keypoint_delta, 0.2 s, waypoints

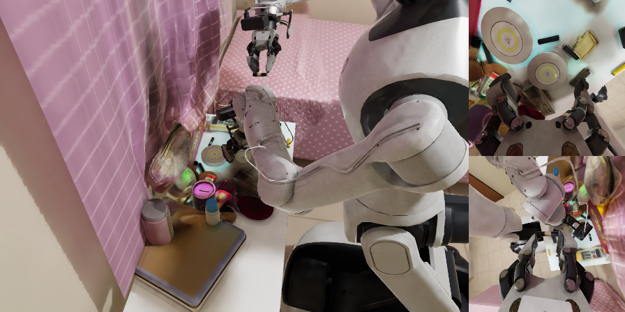R 72 599 944, -14 64 -76, -88 27 39, 39. L 21 878 896, -12 97 23, 88 -1 48, 109. Camera 936, 0 71 71, 100 1 0

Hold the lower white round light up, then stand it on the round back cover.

R500500500488503505511496495 L501504501503501501495500497
